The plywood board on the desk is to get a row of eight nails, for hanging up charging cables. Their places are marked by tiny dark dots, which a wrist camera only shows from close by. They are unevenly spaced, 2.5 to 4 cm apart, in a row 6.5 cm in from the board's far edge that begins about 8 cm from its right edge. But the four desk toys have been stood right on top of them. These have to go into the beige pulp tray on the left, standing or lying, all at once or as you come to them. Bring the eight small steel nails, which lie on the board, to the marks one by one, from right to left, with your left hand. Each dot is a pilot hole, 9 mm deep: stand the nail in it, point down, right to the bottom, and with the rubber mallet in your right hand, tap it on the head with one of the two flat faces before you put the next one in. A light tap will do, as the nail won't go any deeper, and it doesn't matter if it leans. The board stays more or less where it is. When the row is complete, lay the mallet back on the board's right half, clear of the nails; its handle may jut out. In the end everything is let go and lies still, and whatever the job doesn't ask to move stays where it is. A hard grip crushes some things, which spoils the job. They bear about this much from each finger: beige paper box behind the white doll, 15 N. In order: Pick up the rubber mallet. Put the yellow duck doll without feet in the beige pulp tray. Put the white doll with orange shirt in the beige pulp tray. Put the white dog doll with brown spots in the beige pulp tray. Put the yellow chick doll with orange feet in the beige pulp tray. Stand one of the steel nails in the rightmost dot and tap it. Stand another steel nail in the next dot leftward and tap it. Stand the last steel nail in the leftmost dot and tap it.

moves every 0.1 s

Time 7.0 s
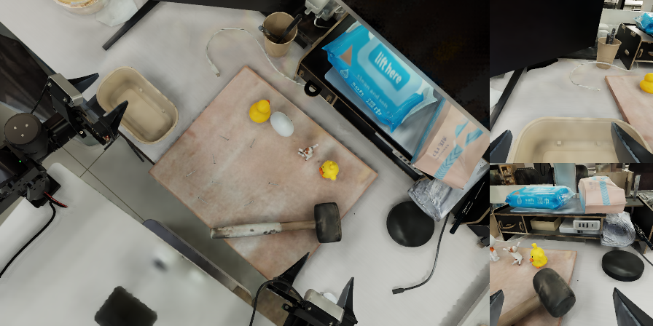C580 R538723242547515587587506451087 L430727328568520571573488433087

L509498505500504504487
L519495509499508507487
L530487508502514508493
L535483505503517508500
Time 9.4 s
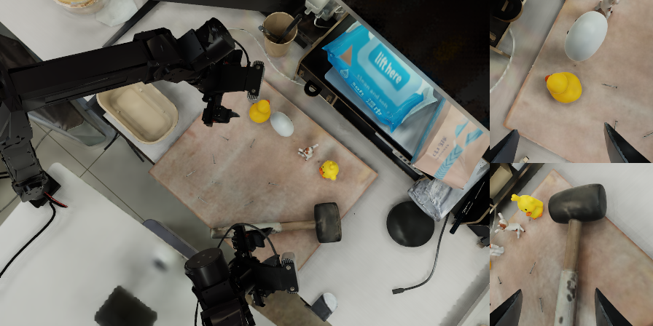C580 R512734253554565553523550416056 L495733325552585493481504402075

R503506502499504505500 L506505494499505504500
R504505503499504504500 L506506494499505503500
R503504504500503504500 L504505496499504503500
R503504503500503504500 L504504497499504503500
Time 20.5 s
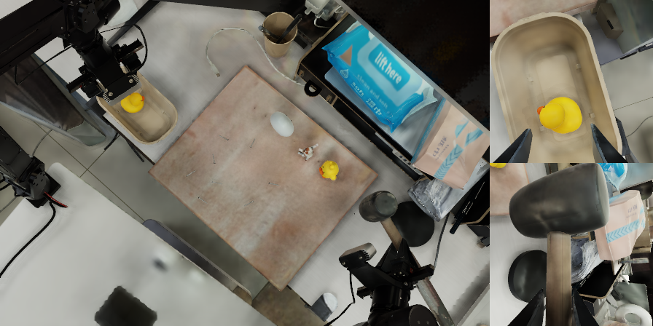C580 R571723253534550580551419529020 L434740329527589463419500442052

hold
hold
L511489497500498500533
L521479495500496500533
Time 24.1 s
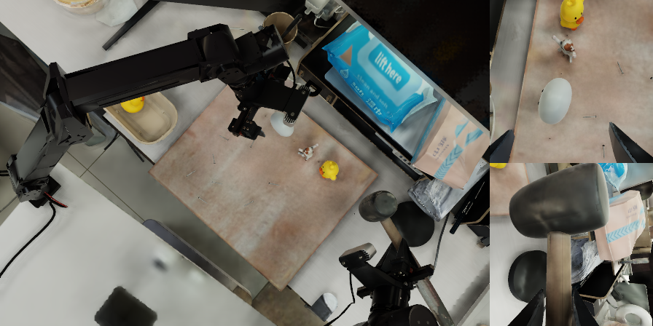C580 R571723253533550580551419529020 L511727314540589478455498411083

L504500504
L504500504
L502499504
L501500503
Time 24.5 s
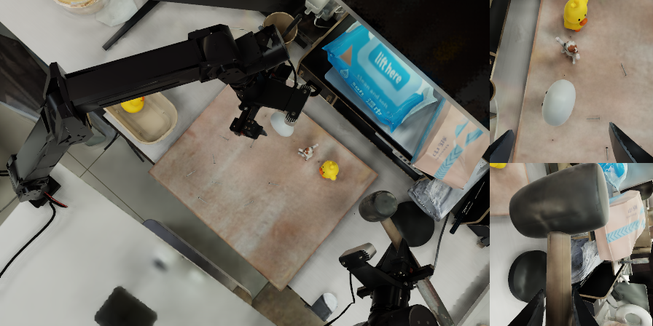C580 R571723253533550580551419529020 L512727315542588479455500411083

L500500502
hold
hold
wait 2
L505512499
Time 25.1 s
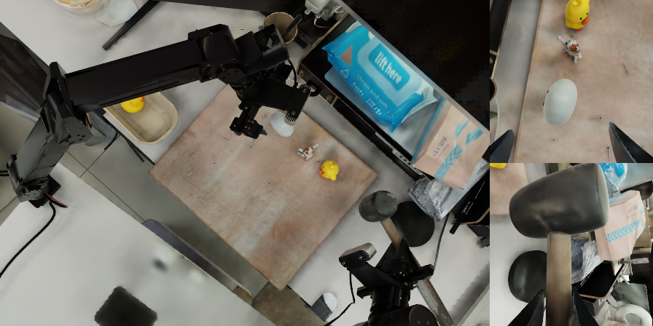C580 R571723253533550580551419529020 L512727315542588479455500410083

L510524498501500500500
L513530495
L514532493
L512524494
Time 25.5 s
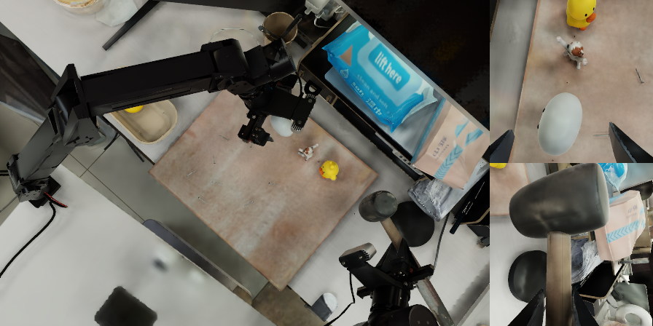C580 R571723253533550580551419529020 L516737314542589480455501411083

L509518496
L505510498500500500460
L502506499500500500460
L500505499500500501460
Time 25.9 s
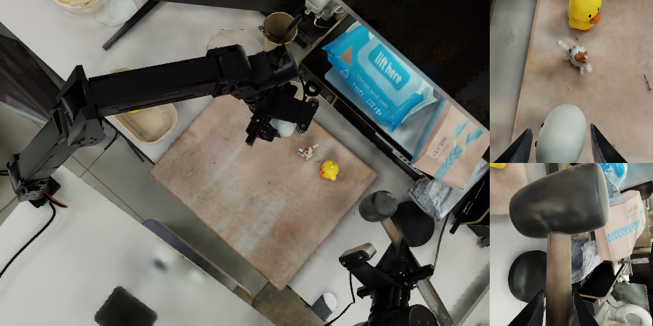C580 R571723253533550580551419529020 L518740313543588481456502410046

L500504499500500501460
L500503498500500501460
L500503498500500501462
L500503499500500500463
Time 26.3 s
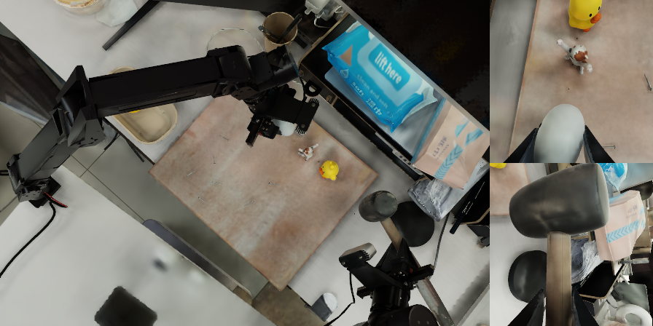C580 R571723253533550580551419529020 L518740313542589481456502410038

L500503499499500500463
L500494499
L499486499
L499468499
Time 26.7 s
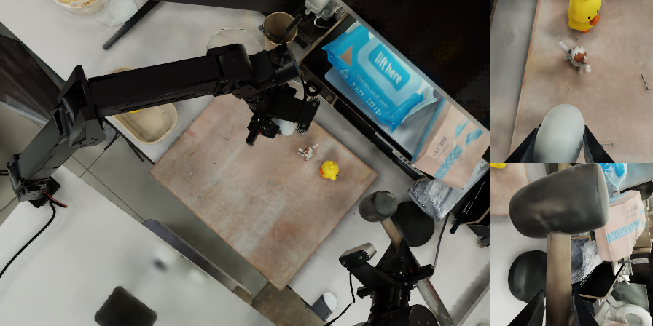C580 R571723253533550580551419529020 L518737313542589481456501410037

L499454499
L498468498
L496490498
L496501498
